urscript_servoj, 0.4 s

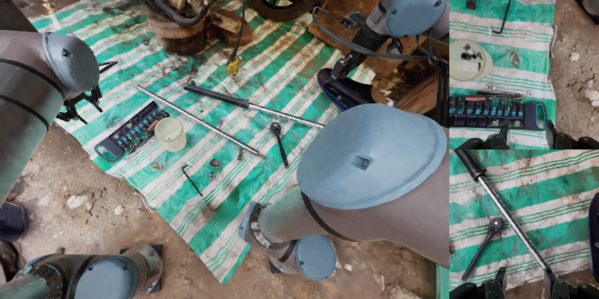R joints 55 -84 85 -91 -90 -241, 519 -459 325, 0 0 -100, 44 -90 0, 48. L joints 83 -98 103 -94 -90 -55, 439 338 298, -1 0 -100, -75 66 1, 47. Camera 82 11 766, 41 -11 -91, -11 -99 7
servoj([0.9580, -1.4605, 1.4779, -1.5951, -1.5637, -4.1993]) # right
rq_move(116) # right
servoj([1.4439, -1.7163, 1.8062, -1.6462, -1.5770, -0.9600]) # left
rq_move(117) # left

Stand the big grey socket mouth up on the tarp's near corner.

rq_move(115) # right
servoj([1.4728, -1.7217, 1.7856, -1.6218, -1.5766, -0.9310]) # left
rq_move(115) # left
